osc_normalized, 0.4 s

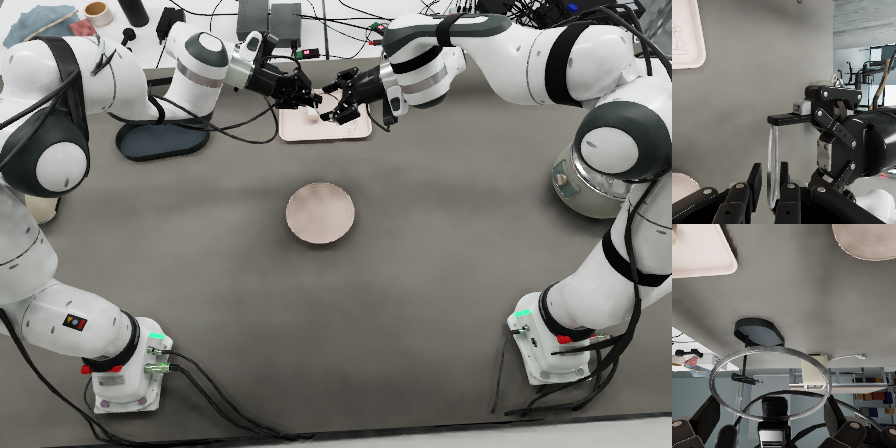R 522 15 290, 10 86 -50, -99 12 0, 86. L 523 33 300, -11 -86 -50, -6 -50 87, 20. Camera -202 19 1081, 44 -2 -90, -6 -100 -1

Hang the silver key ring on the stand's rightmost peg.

[0.005, -0.004, 0.003, 0.000, 0.000, 0.000, -0.58, 0.004, -0.003, -0.004, 0.000, 0.000, 0.000, 0.99]
